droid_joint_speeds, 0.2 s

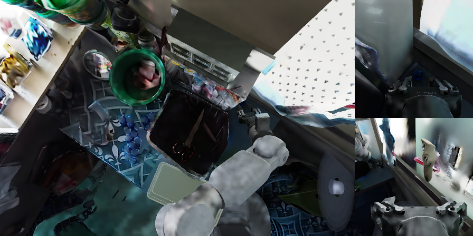R joints -143 48 110 121 55 -31 -50, 297 -458 288, 75 33 -57, 38 -92 -3, 102. L joints 163 79 -89 -69 -146 -2 -52, 670 17 31, 59 7 -81, 13 -99 1, 35. Camera 562 232 986, 6 7 -100, 0 -100 -7

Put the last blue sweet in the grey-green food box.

[0.00, 0.00, 0.00, 0.00, 0.00, 0.00, 0.00, 0.00, 0.11, 0.07, 0.02, 0.26, 0.03, 0.08, 0.13, 0.65]
